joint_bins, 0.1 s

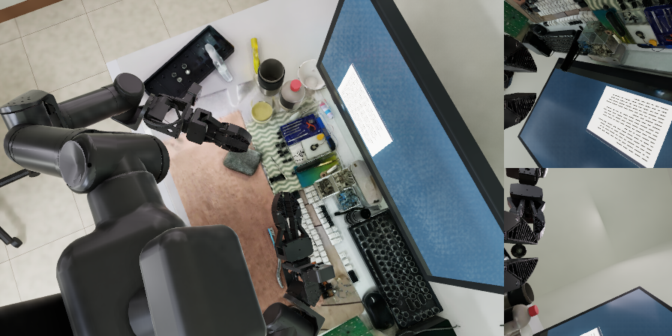R joints 4 -22 43 -89 -37 -17 48, 268 109 269, 19 96 21, 92 -10 -37, 16. L joints 49 33 25 -96 131 60 -13, 238 286 244, 74 -65 -17, 39 22 89, 25. Camera 144 23 1199, 8 20 -98, 92 -40 0

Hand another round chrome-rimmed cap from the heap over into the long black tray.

126 135 131 131 130 127 128 0 127 124 124 121 130 125 132 63
